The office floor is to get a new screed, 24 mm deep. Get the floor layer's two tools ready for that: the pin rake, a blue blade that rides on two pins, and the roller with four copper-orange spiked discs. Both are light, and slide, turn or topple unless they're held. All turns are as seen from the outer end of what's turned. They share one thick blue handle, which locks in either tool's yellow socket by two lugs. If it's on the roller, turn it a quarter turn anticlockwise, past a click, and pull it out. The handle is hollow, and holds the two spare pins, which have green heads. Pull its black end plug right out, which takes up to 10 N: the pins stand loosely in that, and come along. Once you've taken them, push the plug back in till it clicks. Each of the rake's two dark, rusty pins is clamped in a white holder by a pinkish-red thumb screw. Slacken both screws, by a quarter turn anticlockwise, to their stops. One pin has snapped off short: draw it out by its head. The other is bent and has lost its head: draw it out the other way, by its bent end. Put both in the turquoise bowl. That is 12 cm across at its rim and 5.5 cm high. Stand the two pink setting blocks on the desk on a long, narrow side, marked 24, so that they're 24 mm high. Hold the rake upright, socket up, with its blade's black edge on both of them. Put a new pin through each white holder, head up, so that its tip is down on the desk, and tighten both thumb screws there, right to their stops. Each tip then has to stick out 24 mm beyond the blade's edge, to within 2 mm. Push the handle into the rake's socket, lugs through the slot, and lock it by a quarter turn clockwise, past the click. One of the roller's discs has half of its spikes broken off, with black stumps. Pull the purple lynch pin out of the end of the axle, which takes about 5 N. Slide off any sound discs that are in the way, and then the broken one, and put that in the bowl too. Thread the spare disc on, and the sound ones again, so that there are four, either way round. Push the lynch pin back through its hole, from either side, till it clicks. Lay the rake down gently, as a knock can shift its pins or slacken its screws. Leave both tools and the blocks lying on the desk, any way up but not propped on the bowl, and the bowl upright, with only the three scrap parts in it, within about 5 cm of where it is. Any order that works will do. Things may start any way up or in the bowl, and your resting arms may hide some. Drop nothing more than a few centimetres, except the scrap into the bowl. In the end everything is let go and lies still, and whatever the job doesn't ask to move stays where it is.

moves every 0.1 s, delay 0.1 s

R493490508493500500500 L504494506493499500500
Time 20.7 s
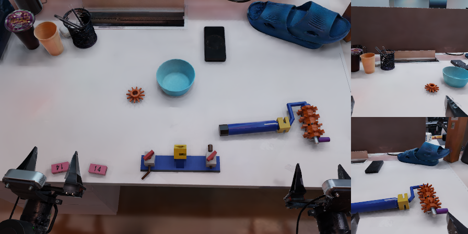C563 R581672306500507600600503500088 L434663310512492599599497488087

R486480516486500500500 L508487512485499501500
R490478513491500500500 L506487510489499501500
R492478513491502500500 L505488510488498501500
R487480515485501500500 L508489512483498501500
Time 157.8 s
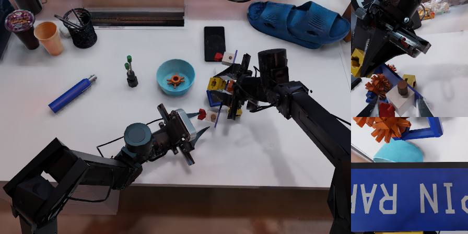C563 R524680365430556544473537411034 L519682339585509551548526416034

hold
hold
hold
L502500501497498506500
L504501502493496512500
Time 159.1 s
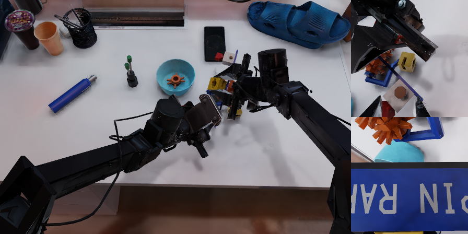C563 R524680365430556544473537411034 L524682342565554553547526416030

L506516506493497510500
L504516504496499505500
L503509504
L504503504
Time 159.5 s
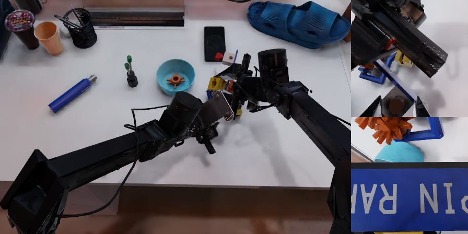C563 R525681365431557545473537411034 L526688344559563551546526415030

R498499499 L502500503500499500476
R498499499 L501500501500499500476
R498499499 L499500501500499500487
R499499499 L499501500499500500495
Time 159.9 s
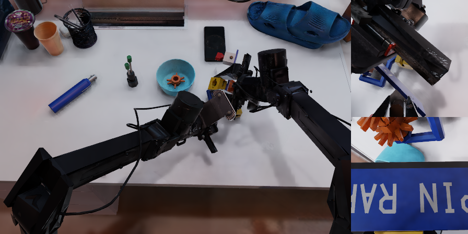C563 R525681365431557545473537411034 L527688345558562552547527416011

R499499499 L500500500499500500495
R498499499 L500501500499500500495
L498492496
L496483492
L495473488
R502501501 L496466487
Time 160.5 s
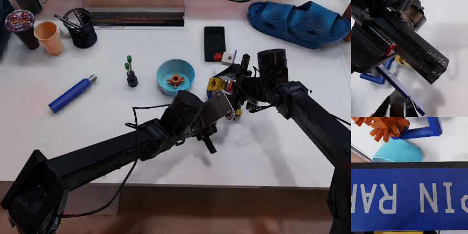C563 R523680364429556543474536411034 L525684343558564551546526415011

R503501502 L497464487
R503501502 L496465488
R503501502 L490470504
R502501501 L484476519
